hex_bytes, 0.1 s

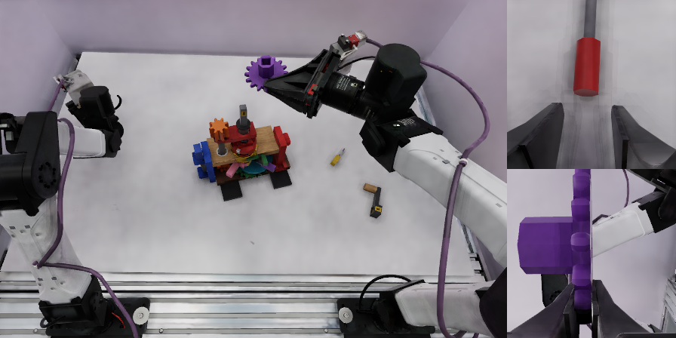R 46 380 364, -87 5 49, 10 99 7, 7. L -434 669 510, -65 33 68, 72 0 69, 29. Camera 704, 3 89 46, 100 -3 0

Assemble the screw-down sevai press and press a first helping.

7CF84D8448147B8836FFF800800800800800800A9C
